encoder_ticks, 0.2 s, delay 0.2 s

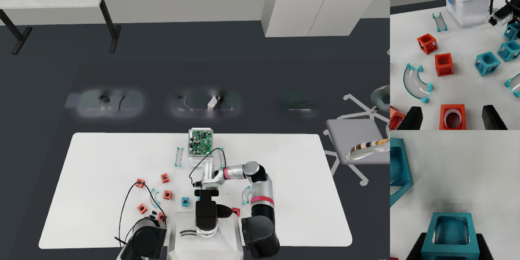R joints -92 -32 97 -86 108 -70 86, 309 -73 45, -1 -17 -99, 100 -4 0, 45. L joints 48 34 -9 -125 -23 -13 55, 127 248 117, 79 -31 -53, -37 -93 0, 67. Camera -89 17 1425, 51 2 -86, 0 -100 -2
1006,1683,3151,1066,3273,1253,3028,45,2593,2431,1949,621,1785,1901,2669,67

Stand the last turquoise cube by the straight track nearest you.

997,1673,3146,1051,3267,1246,3032,32,2593,2431,1949,621,1785,1901,2669,67
